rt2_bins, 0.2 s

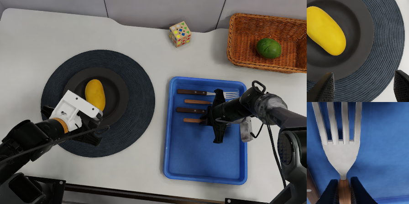R 273 -155 33, -3 44 -90, -100 -2 2, 10. L 201 178 193, 45 -21 -87, -43 -90 0, 58. Camera 11 -20 956, 32 3 -95, 10 -99 0

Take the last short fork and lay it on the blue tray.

0 128 128 121 128 128 128 255 128 128 128 128 128 128 101
